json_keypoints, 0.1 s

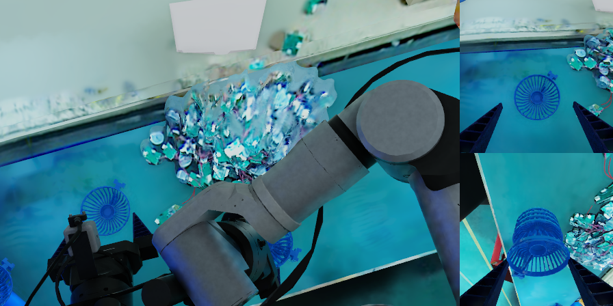R 221 -57 113, 2 -26 -96, 100 5 0, 85. L 326 188 73, 77 -4 -63, -5 -100 1, 103. Camera 193 9 1024, 20 -6 -98, -28 -96 0
{"right": {"points": [219.1, -25.7, 228.8, 169.0, -60.0, 112.8, 273.7, -54.4, 113.2]}, "left": {"points": [232.9, 192.9, 149.6, 322.6, 126.7, 73.8, 328.4, 249.6, 73.1]}}

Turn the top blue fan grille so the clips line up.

{"right": {"points": [219.5, -26.9, 214.8, 176.4, -61.8, 98.8, 268.9, -56.8, 99.9]}, "left": {"points": [256.2, 190.8, 133.0, 339.7, 126.4, 48.8, 343.1, 249.7, 48.2]}}
